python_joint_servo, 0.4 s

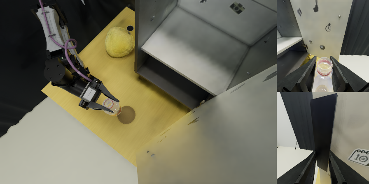R joints 140 61 77 -18 46 1, -157 -113 494, -8 100 -3, 100 8 1, 28. L joints -125 50 46 -1 -42 0, -81 92 375, 11 -99 -7, -99 -11 -6, 34. Camera -136 -29 867, 27 15 -95, 55 -84 3
right.servo_j([2.447, 1.066, 1.337, -0.316, 0.799, 0.025])
right.gripper.move(0.028)
left.servo_j([-2.190, 0.880, 0.803, -0.013, -0.730, 0.002])
left.gripper.move(0.034)

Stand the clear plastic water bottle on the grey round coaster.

right.servo_j([2.459, 1.064, 1.332, -0.287, 0.797, 0.004])
right.gripper.move(0.000)
left.servo_j([-2.341, 0.799, 0.538, 0.249, -0.642, 0.001])
left.gripper.move(0.029)
